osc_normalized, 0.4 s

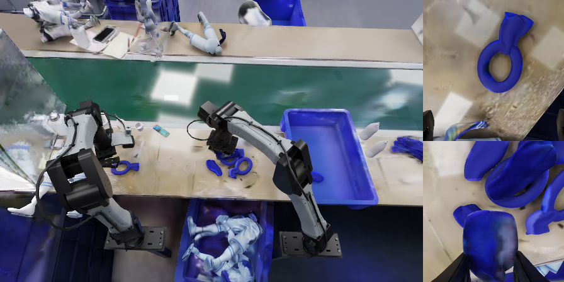R 307 16 111, -1 2 -100, -30 -95 -2, 36. L 280 430 114, 0 1 -100, -91 -40 -1, 97. Camera -107 48 922, 50 1 -87, 3 -100 1

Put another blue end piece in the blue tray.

[0.004, -0.351, 0.069, -0.018, 0.019, 0.000, 1.00, 0.000, 0.000, 0.000, 0.000, 0.000, 0.000, -0.99]
